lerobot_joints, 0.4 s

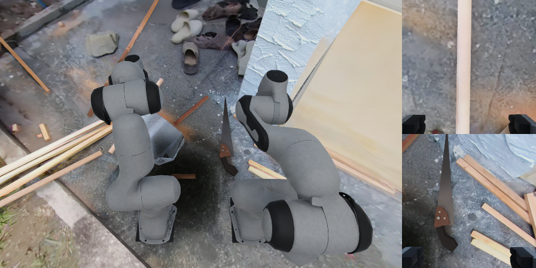R joints 0 -39 0 -159 -1 120 45, 327 -225 307, 0 -1 -100, 0 -100 1, 78. L joints 8 33 4 -110 -3 143 82, 612 348 89, -1 1 -100, -39 -92 -1, 78. Camera -193 34 1156, 47 -2 -88, 1 -100 2
{"right_j1.pos": -0.2, "right_j2.pos": -39.2, "right_j3.pos": -0.4, "right_j4.pos": -158.9, "right_j5.pos": -0.8, "right_j6.pos": 119.7, "right_j7.pos": 44.7, "right_grip.pos": 100, "left_j1.pos": 7.6, "left_j2.pos": 33.4, "left_j3.pos": 4.2, "left_j4.pos": -110.0, "left_j5.pos": -2.8, "left_j6.pos": 142.9, "left_j7.pos": 81.5, "left_grip.pos": 100}

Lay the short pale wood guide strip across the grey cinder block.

{"right_j1.pos": -0.2, "right_j2.pos": -39.2, "right_j3.pos": -0.4, "right_j4.pos": -158.9, "right_j5.pos": -0.8, "right_j6.pos": 119.7, "right_j7.pos": 44.7, "right_grip.pos": 100, "left_j1.pos": 8.6, "left_j2.pos": 36.2, "left_j3.pos": 3.6, "left_j4.pos": -107.1, "left_j5.pos": -3.7, "left_j6.pos": 142.9, "left_j7.pos": 84.0, "left_grip.pos": 100}
